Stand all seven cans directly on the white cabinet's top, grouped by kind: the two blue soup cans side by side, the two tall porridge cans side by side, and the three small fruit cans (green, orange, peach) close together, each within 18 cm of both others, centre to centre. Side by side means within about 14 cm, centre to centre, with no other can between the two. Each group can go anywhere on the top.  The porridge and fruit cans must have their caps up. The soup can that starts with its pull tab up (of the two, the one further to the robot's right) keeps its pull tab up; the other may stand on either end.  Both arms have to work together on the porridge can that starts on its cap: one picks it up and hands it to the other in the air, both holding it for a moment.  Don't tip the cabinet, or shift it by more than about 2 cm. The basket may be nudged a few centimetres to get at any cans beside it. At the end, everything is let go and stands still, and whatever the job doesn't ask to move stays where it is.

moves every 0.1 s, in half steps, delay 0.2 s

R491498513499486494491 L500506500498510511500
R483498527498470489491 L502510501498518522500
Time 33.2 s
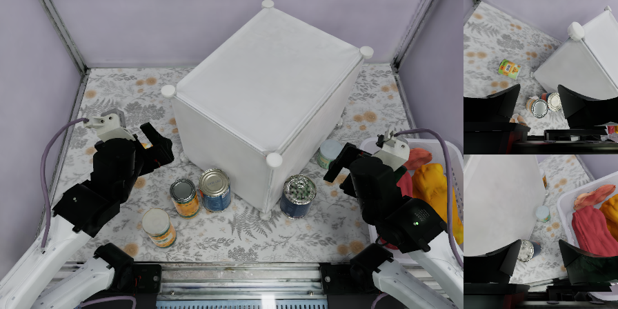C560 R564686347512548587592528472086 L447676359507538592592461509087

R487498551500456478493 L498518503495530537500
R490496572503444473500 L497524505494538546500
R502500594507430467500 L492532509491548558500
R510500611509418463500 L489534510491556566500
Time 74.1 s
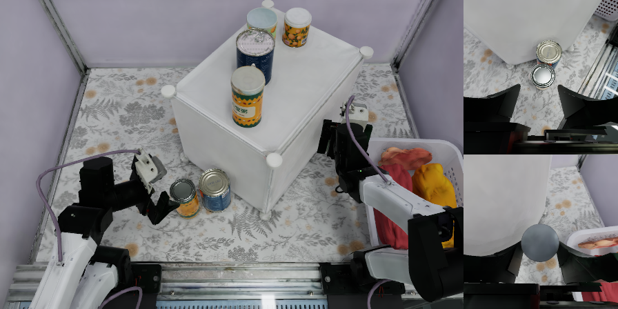C560 R570708383517544588598497483068 L456700341574546550555502416086

R520364458486482489490 L538530541507492497500
R518358457484480485490 L537532535506492499500
R508356465482478484490 L528528530504494498500
R499352471483476486490 L524524525503494499500
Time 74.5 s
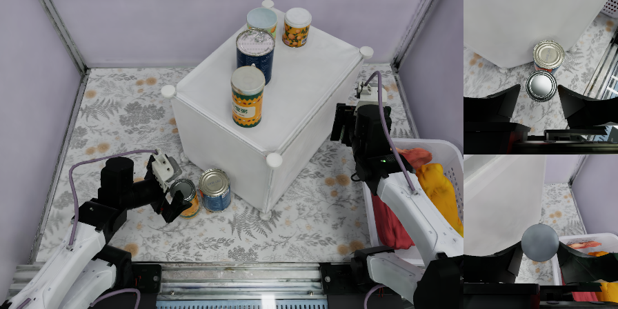C560 R574686382515541590599494487068 L463708345574548548554501416086

R477352492487472491490 L516514520504494498500
R458358514489468495490 L513510513503496499500
R423388543489462502490 L508498510506494499460
R398408563491458506490 L504494509506494499460
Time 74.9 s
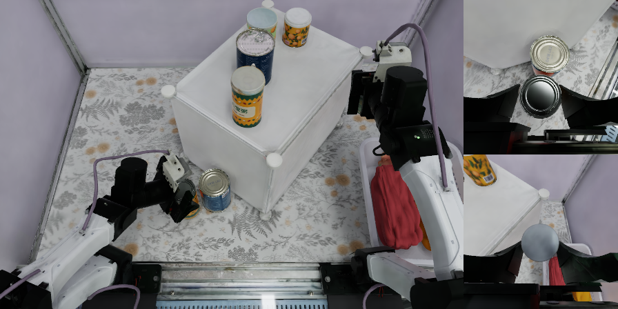C560 R575659382510537592599489493068 L466714346573551545553498416086

R373450576490456512490 L502494504504496498460
R360478582489456514490 L502494504504496498460
R373504573490462515490 L499496502501496498460
R384512566492468516490 L497498498
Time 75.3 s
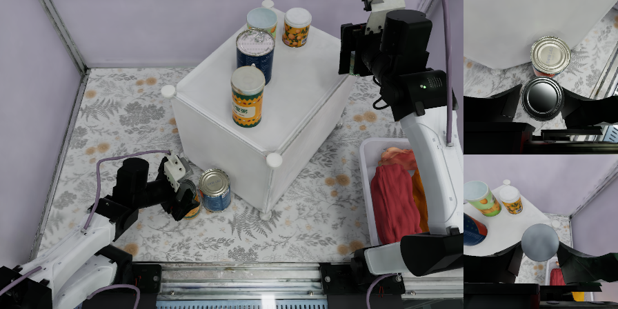C560 R564638394496535594599490508068 L467715347573550546554499416077

R408516548496474517490 L498488496499498502490
R421508542502480515490 L496478495496498502490
R441510526505484515490 L498462499497498501490
R452512519508488514490 L501446503500498500490
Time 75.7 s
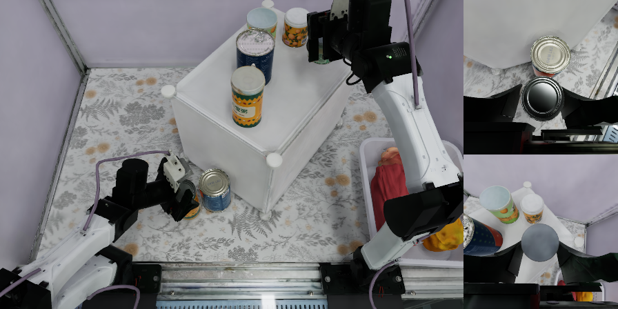C560 R547643409480541589597495525068 L466715347573550547555499416077

R465520506504490512490 L504434509507498497490
R475532498501494510490 L507422519513498494490
R479528489499494509490 L511424524517498492490
R482516484502494508490 L513428527520500491490
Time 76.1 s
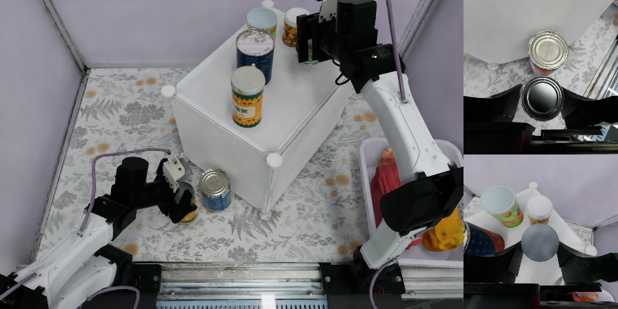C560 R543649413476540588596497528068 L465714344571555544555495417077

R484498480502494508490 L513436525520500491490
R483498478498494506490 L513440525517500492490
R483498478497494505490 L513440525520500491490
R483498478497494505490 L513438525520500491490
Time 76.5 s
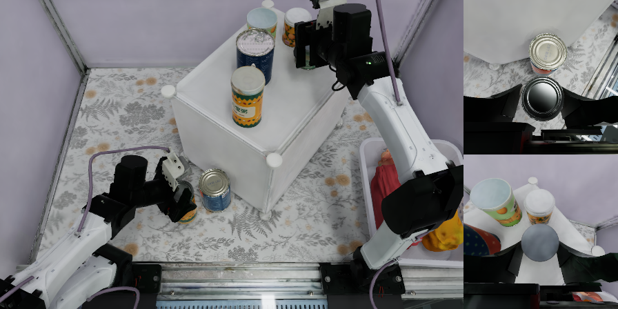C560 R542653414476539589596497528068 L465713344571555544555495417077

R485498479497494505490 L512442526520500491490
R483498478497494505490 L509456520514500492490
R485498479497494505490 L506478513508500495490
R489500481497494505490 L504494505
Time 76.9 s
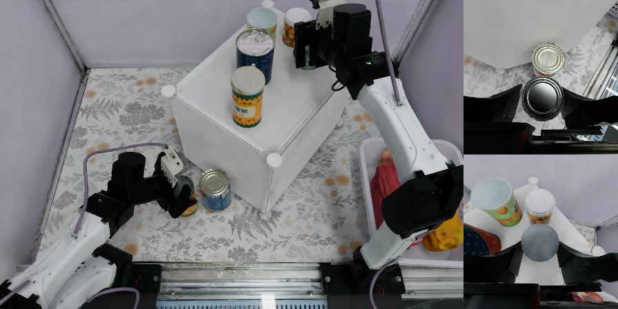C560 R542653414475539589596497528068 L466708346572552546555498417077

R493500488498496503490
R502500494
R504500498
R506500499
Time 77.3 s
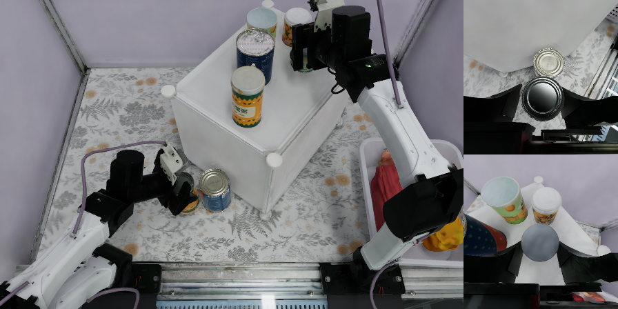C560 R540652411472539587595500531068 L467705347573549548555500417077

R504500500
R504498500 L501504498
R504498500 L499504497
R504500500 L499504497
